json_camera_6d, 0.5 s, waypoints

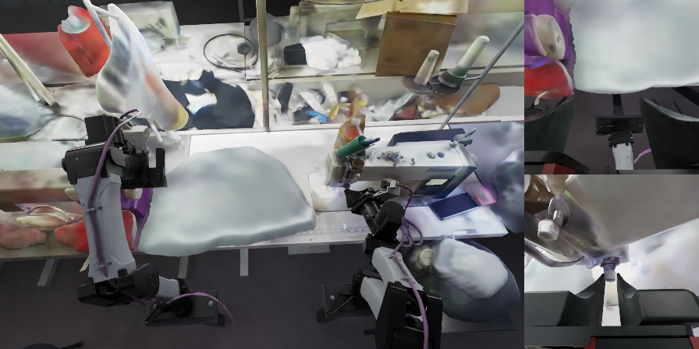R 301 60 902, -16 -72 67, 86 24 46, 16. L -314 24 728, 1 6 100, 100 -5 -1, 87. Camera 932, -3 -54 -84
{"right": {"position": [0.301, 0.060, 0.902], "rotation": [0.492, -0.650, -0.579, 0.856, 0.240, 0.458], "gripper": 0.016}, "left": {"position": [-0.314, 0.024, 0.728], "rotation": [-0.048, -0.997, 0.058, 0.999, -0.049, -0.011], "gripper": 0.087}}

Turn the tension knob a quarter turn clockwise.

{"right": {"position": [0.300, 0.062, 0.904], "rotation": [0.763, -0.532, -0.368, 0.611, 0.405, 0.680], "gripper": 0.000}, "left": {"position": [-0.314, 0.024, 0.728], "rotation": [-0.048, -0.997, 0.058, 0.999, -0.049, -0.011], "gripper": 0.087}}
